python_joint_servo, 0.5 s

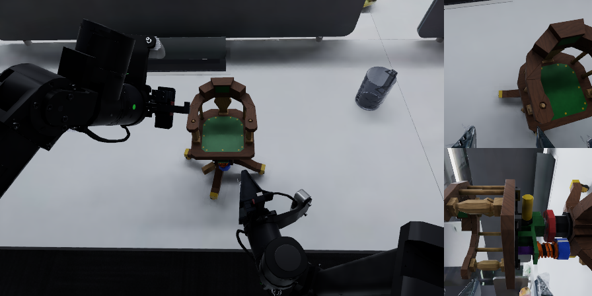R joints 66 99 24 77 50 88, 282 -28 152, 97 24 -3, -2 -1 -100, 41. L joints -30 86 98 -59 -5 -14, 360 122 293, 61 -25 -75, -26 -96 11, 42. Camera 4 4 707, 54 2 -84, -1 -100 -3
right.servo_j([1.153, 1.727, 0.418, 1.342, 0.878, 1.532])
right.gripper.move(0.041)
left.servo_j([-0.529, 1.510, 1.717, -1.024, -0.092, -0.237])
left.gripper.move(0.042)

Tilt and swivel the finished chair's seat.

right.servo_j([1.211, 1.685, 0.373, 1.350, 0.938, 1.533])
left.gripper.move(0.043)
